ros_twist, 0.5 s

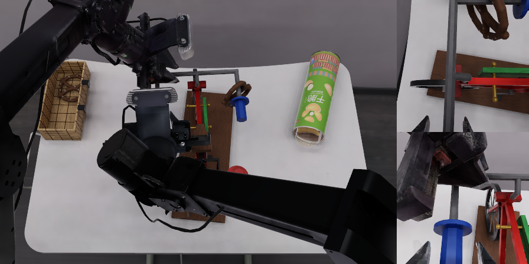R 340 70 197, 86 5 -50, 6 -100 0, 39. L 433 47 199, 4 -60 -80, -100 -6 -1, 27. Camera 2 0 866, 42 0 -91, 0 -100 0

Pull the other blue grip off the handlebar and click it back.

right_twist: {linear: {x: 0.000, y: -0.001, z: 0.000}, angular: {x: 0.00, y: 0.01, z: 0.00}}
right_gripper: {position: 0.000}
left_twist: {linear: {x: -0.001, y: 0.000, z: 0.000}, angular: {x: 0.00, y: 0.00, z: 0.00}}
left_gripper: {position: 0.000}
